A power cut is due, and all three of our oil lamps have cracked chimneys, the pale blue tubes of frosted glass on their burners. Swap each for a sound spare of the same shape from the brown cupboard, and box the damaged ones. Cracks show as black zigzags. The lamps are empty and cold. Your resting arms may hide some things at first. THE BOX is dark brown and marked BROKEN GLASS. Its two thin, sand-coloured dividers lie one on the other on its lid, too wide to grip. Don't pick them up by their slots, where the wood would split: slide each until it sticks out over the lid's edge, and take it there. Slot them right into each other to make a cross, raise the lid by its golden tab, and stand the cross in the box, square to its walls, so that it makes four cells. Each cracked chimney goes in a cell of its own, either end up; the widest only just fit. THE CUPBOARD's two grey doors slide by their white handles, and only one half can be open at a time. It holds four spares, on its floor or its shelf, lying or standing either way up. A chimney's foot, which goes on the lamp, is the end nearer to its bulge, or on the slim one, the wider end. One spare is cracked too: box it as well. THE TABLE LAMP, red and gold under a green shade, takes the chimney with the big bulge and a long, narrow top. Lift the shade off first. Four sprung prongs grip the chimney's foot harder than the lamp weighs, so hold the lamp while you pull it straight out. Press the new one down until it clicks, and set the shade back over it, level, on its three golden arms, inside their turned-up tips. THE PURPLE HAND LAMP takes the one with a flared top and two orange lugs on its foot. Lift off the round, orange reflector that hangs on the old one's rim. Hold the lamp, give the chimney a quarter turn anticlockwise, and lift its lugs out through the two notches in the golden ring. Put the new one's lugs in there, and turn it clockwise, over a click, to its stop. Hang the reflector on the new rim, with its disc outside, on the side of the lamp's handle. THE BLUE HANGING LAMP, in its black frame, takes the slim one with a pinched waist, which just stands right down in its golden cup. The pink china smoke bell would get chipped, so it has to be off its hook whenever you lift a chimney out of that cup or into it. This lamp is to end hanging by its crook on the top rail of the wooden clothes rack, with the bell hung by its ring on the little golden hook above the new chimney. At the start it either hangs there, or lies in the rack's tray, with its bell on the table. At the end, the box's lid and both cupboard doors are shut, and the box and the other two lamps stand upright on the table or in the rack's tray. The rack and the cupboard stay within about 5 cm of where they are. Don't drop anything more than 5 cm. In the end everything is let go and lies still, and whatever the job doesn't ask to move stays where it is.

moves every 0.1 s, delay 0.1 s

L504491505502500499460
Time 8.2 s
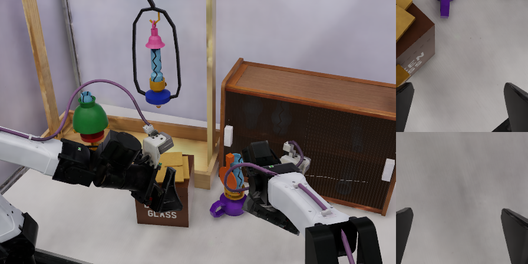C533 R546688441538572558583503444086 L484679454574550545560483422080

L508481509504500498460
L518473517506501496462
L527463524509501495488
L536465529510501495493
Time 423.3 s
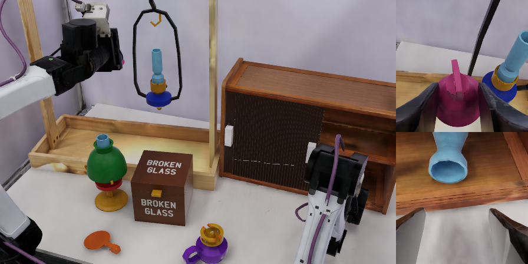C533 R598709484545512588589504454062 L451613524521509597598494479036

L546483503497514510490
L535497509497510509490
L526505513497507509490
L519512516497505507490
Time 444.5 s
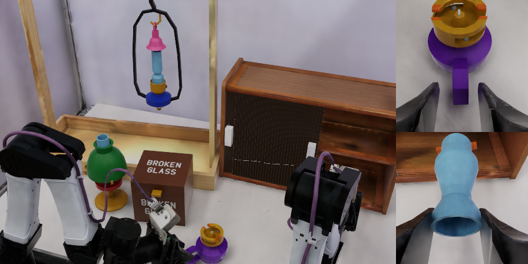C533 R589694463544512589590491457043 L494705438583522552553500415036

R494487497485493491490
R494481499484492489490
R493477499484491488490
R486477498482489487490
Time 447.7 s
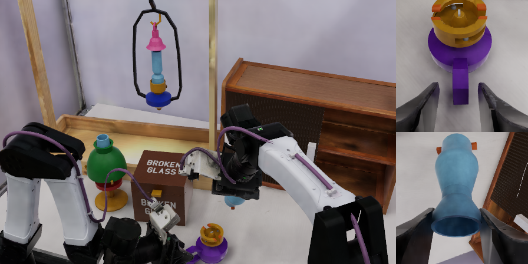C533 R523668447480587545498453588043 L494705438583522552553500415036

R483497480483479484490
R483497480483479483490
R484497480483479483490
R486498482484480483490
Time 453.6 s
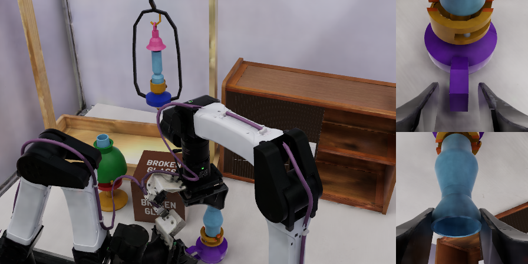C533 R509677446503600502456499590043 L496711440581522554556500417036

R499503501 L503504500
R499504501 L503501500
R499504500 L503500499
R500505500 L502500499
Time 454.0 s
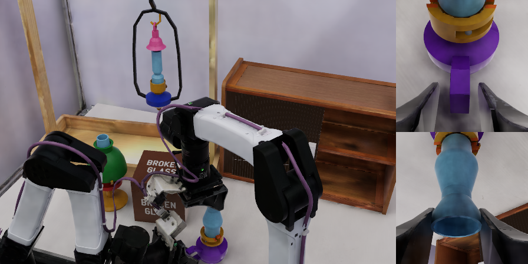C533 R509679446503600502456499590043 L497712440581522554556499417036

R500505500 L502501499
R499505500 L501501499
R499504500 L501502499
R499503500
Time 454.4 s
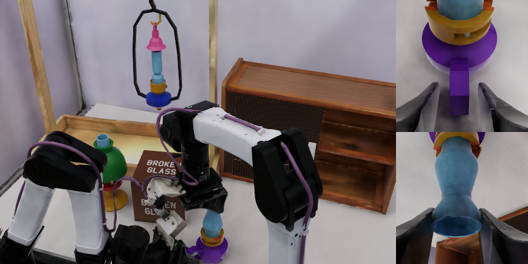C533 R509681446503600502456499590043 L497712440582522553555498417036

R500502500
hold
hold
R500500500
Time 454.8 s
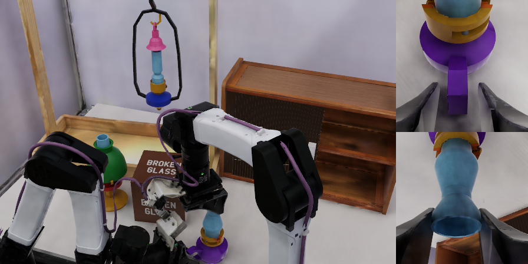C533 R509681446502600503456499590043 L497712439582522553554499416036

hold
hold
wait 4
L500500500499500500470
L500500500499500500470
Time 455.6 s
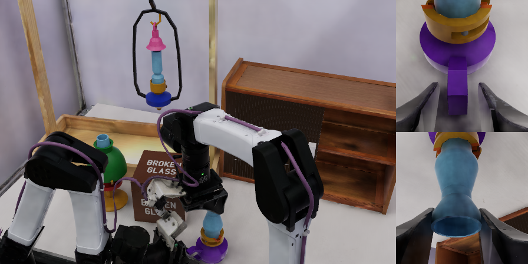C533 R509681446502600503456499590043 L497712439582522553554499416027

L500500500499500500479
L500500500499500500492
L500500499499500500492
L500500499499500500492
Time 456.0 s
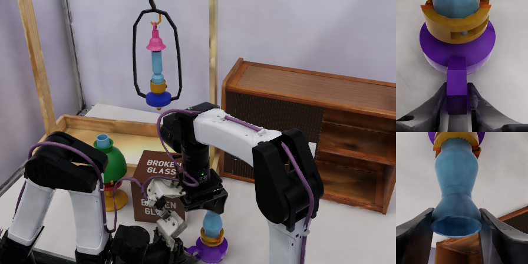C533 R509681446502600503456498590043 L497712439582522553554499416015

R500500500499504500490
R500501500499507500490
R501500500499513500490
R501500500499517500490
R501500501499520500490
R500500501499522500490
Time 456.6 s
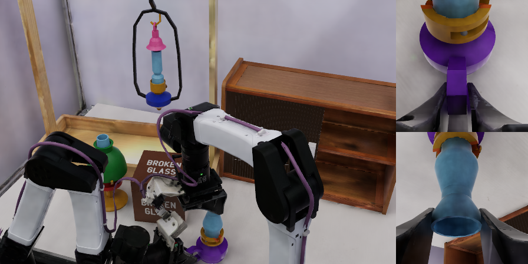C533 R509681446502600504468497595043 L497712439582522553554499416015

R500500502498523500490
R500500501498523500490
R500500501498524501490
R499500500498524501490
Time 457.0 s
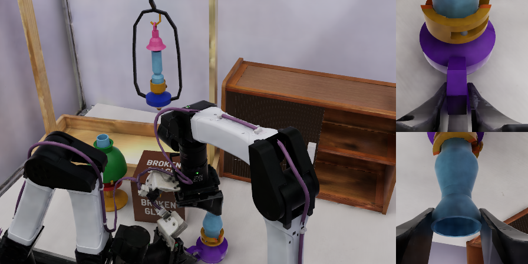C533 R509681445504600504484497599043 L497712439582522553554499416015

R499500500498524501490
R499500501497525502490
R499500501497525502490
R499500501497526502490
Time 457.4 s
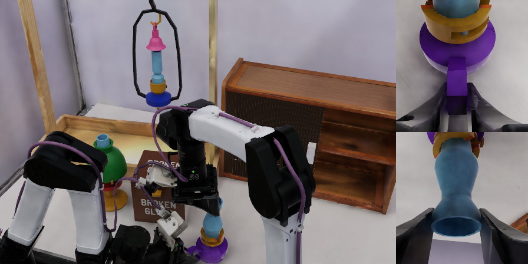C533 R509681445504600503502497600043 L497712439582522553554499416015

R499500501498526502490
R499500501498526502490
R499500501498526502490
R499500501498526502490
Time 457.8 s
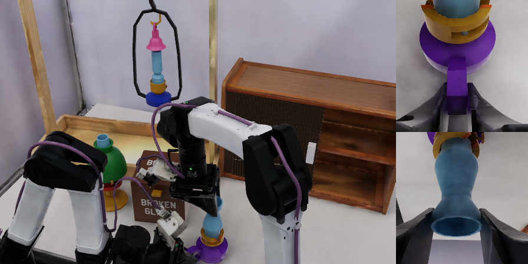C533 R509681445505600503521497598043 L497712439582522553554499416015

R499500501498526502490
R499500501498526502490
R499500501498527502490
R499500501498528502490
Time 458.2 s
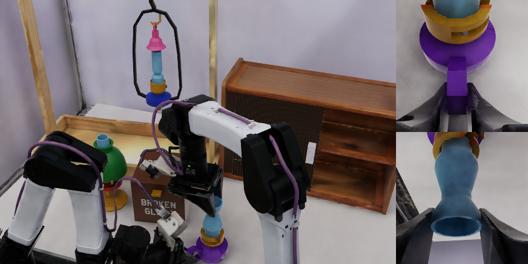C533 R509681445504600502542497591043 L497712439582522553554499416015

R499500501498528502490
R499500501498527502490
R499500501498527502490
R499500501498527501490
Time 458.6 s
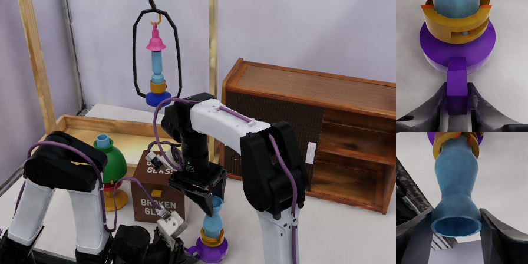C533 R509681445504600501557497582043 L497712439582522553554499416015

R499500501498527501490
R499500501498527501490
R499500501498527501490
R499500501497527501490
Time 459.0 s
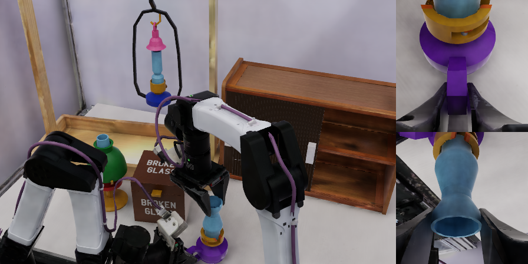C533 R508681445503600501574497568043 L497712439582522553554499416015

R499500502497526501490
R499500502497524501490
R499500501498521501490
R499501501498520501490
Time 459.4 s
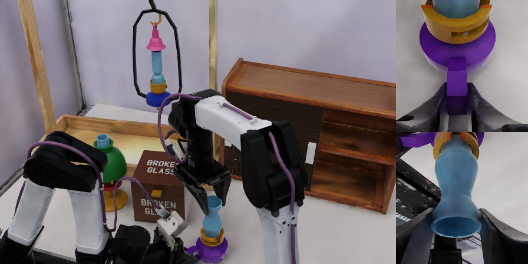C533 R508681445503600501584497554043 L497712439582522553555498416015

R499501502498518501490
R499501501498518501490
R499500501497514501490
R499500501497511501490
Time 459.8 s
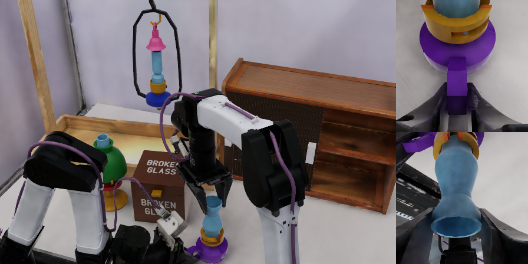C533 R508681445503600500590497543043 L497712439582522553555498416015

R499500501497508501490
R499500501497506501490
R499501502497505501490
R499501502497504501490
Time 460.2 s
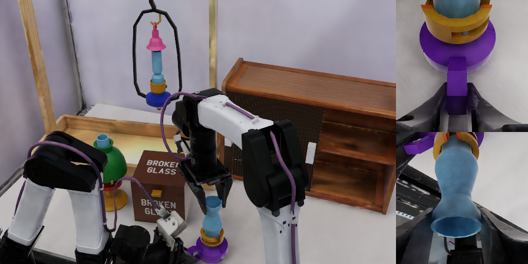C533 R508681444503600500591497541043 L497712439582522553555498416015

R499500502498503501490
R499500501499503501490
hold
hold
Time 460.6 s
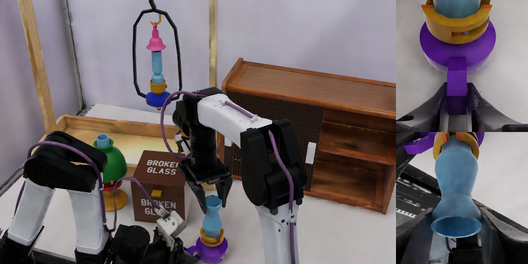C533 R508681445503600498592498540043 L497712439582522553555498416015

hold
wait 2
R499500500500502500524
R500500500500502500524
R500500500500501500522
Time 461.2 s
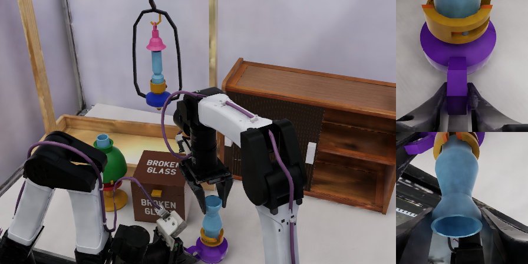C533 R508681445502600497594499535064 L497712439582522553555498416015

R500498500501496500500
R499497500501494500500
R500497500501494500500
R501492498504495502500 L500501501501500500522
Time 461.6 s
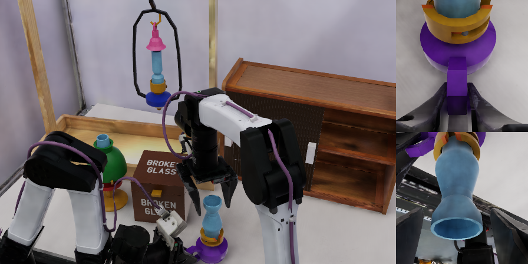C533 R508681445502600497594499534066 L497712439582522553555498416016

R502486498507496503500 L500501501501500500522
R503479495511497505500 L500500501501500500519
R505472492514498507500 L500500500
R507469488517498508500
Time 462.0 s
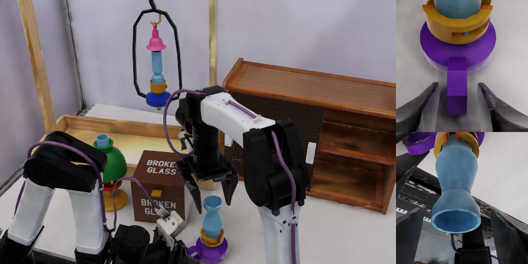C533 R509677444499600503594500535066 L497712439582522553554498416035

R508469487518498509500
R511473491519499508500 L497497499
R513477496519501507500 L495494497500500501500
R519484511521505503460 L492491495499500502500
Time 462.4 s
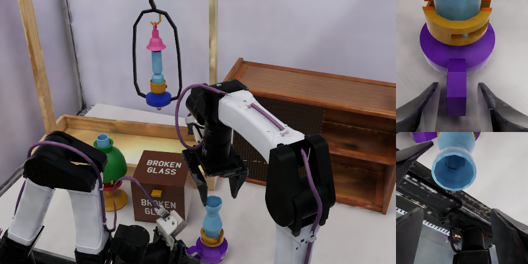C533 R512667439490597522593502536061 L497712439582522553554498416035

R526490524522509500460 L490486494499499503500
R533494536524513497460 L489484493498499503500
R535495541525515496472 L487487493498499504500
R535493544527516496477 L484492495498498507500
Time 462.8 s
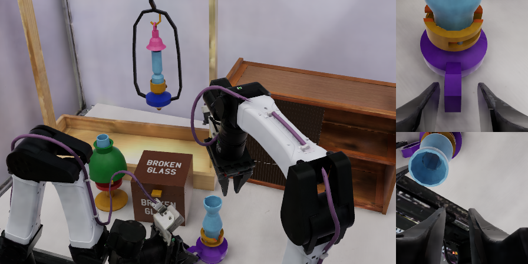C533 R521666445495592540597496523005 L496704437583522551553495416035

R535490545528516496492 L483494496499498508500
R534489548530516497500 L485490497498498510500
R534488549530516497500 L486487497498499510500
R533490551531516496500 L487485499498499512500
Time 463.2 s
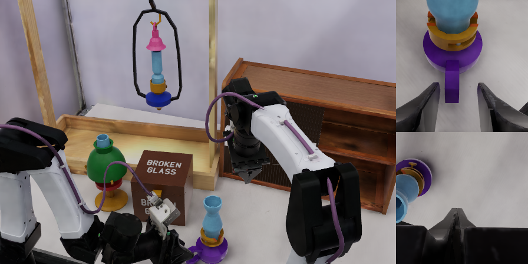C533 R530666455505581558599490506000 L493699436582527551554495416035

R532490553531516496500 L490482499498500513500
R530494555532516496500 L491488500499503517500
R530495556532516496500 L490495502501507521500
R522492544527512497500 L490505503502506519500
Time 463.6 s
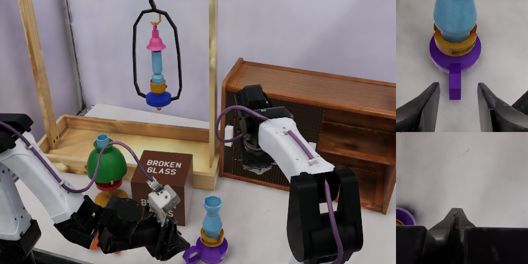C533 R538669467516568572599487490000 L492692435581535548552498414035

R522492544528512497500 L488509505503508521500
R522496545529513497500 L487509505504511523500
R520499537524511497500 L490503504504510519500
R524503538525513497500 L490498504503512519500
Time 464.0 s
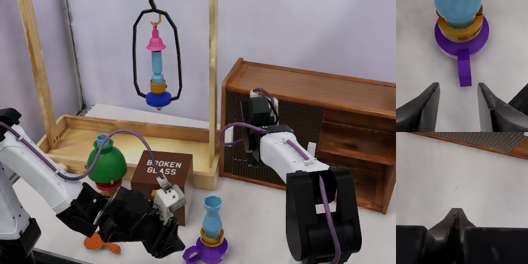C533 R543673476524554580597488479000 L490695437577548543545508411035

R526502540527514497500 L489500502504514521500
R523499533524512497500 L489501503503512518500
R528499531524514498500 L487501503503512520500
R531493531527515498500 L485502503503514522500
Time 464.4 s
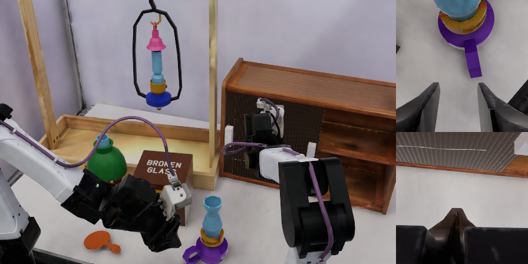C533 R548678483532544584595489469000 L488696438573557537536515408035

R536491530529516498500 L483501504502515524500
R537493526527516498500 L482500505502516525500
R533487522523513498500 L477505504502517528500
R529481520521510499500 L474508504501518529500
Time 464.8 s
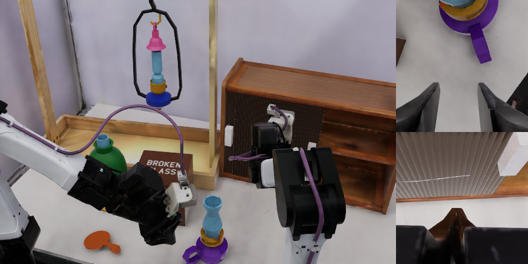C533 R558681492545527585589495455000 L485694440564572529519522404035

R526481519517507499500 L472511503501518531500
R524485519512504499500 L470511504501518531500
R521487519509502498500 L468511503501518531500
R517485521509501498500 L466510503500517530500
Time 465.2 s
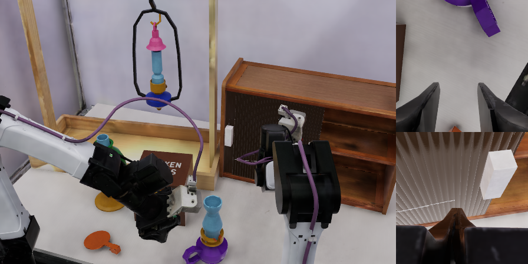C533 R565683496549523584587497450000 L480697442548585522500525403035

R510481518509500498500 L464510503500517530500
R505481513509499499500 L463510503500517530500
R502482509508499499500 L462510503500518530500
R502482508508499499500 L461510503500518529500
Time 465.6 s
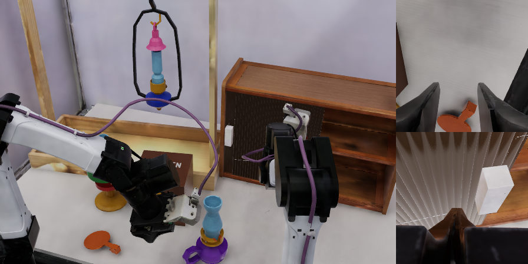C533 R567682498549522584587498450000 L474700443531593518483524404035

R508482506508500499500 L459510502499518529500
R514482504508500499500 L458509502498519529500
R521483502507500498500 L457509502498519528500
R524485500506500498500 L457508501497519528500
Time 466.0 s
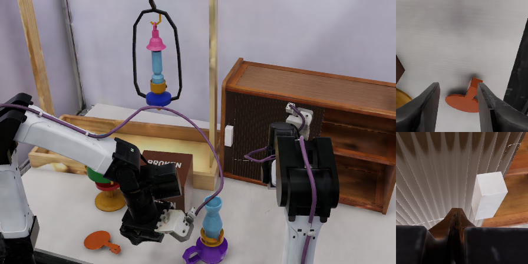C533 R570681498549521584586499450000 L465704444511598515464518408035

R527486497506500498500 L458507500496518527500
R530487495506500499500 L458507500495517526500
R536487492505501498500 L465504500496513521500
R539487489505502498500 L473500499497509515500
